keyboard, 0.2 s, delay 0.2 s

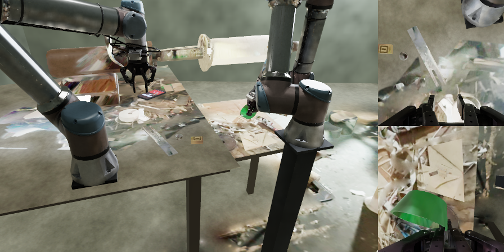R 336 659 1278, -25 96 10, 27 17 -95, 6. L -195 390 968, 0 100 -1, -100 0 -8, 42. Camera 876, 0 50 87, 100 0 0

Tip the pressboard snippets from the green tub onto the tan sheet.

R> a6 r8 s5 q1 j1 x6
